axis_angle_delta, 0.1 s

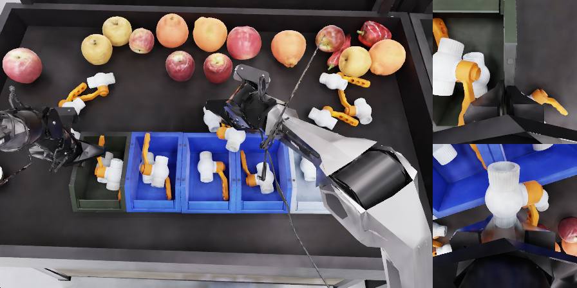R 453 -60 121, 41 -4 -91, 30 95 10, 29. L 370 309 71, 13 -1 -99, 0 100 -1, 2. Camera -3 1 845, 48 0 -88, 0 -100 1

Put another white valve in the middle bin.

right position: -6.4 4.4 0.1; rotation: -0.43 -0.38 0.82 12.4; gripper: 1.3
left position: 0.6 0.2 0.2; rotation: 0.24 -0.94 -0.24 2.1; gripper: 0.0
